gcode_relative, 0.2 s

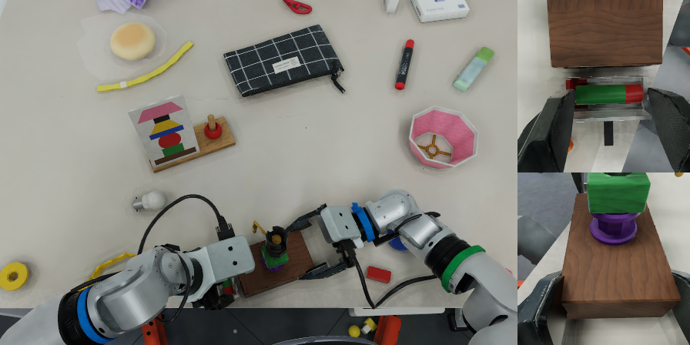R 235 -52 24, -17 92 -36, 98 19 1, 70. L 209 65 35, 7 -42 -91, -99 -17 0, 52. Camera 76 32 671, 43 -7 -90, -15 -99 0

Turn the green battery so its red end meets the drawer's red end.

T1 G91 G1 X0.0 Y0.0 Z0.0 A0.0 B0.0 C0.0 S58.0
T2 G91 G1 X1.0 Y0.6 Z14.8 A0.0 B-0.2 C0.2 S11.4
